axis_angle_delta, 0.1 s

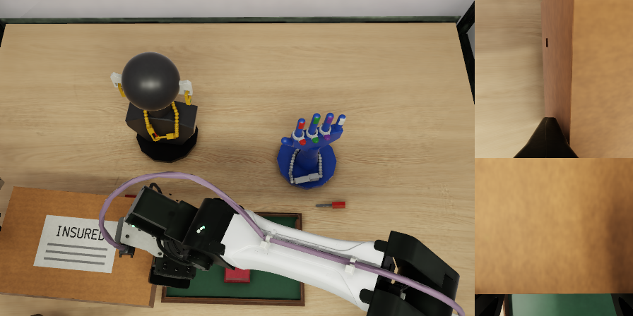R 165 118 103, 5 40 -92, 99 -10 1, 78. L 192 405 119, 13 -22 -97, -12 -97 21, 0. Camera 6 -1 871, 40 -1 -92, -1 -100 1

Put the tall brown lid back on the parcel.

right position: 0.9 -0.1 4.4; rotation: 0.95 -0.25 0.16 11.3; gripper: 7.9
left position: -1.8 -7.3 1.5; rotation: -0.94 0.32 0.13 11.0
